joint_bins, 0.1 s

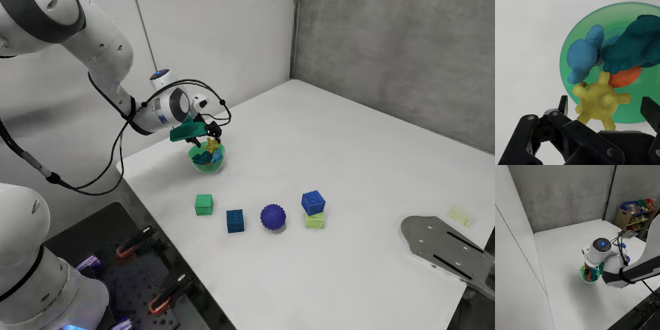R joints 48 45 -19 -111 -12 167 6, 588 305 105, 33 -10 -94, -62 73 -29, 88. Camera 175 -396 730, 48 55 -68, 73 -68 -4

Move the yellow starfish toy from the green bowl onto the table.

128 130 128 130 128 128 128 255
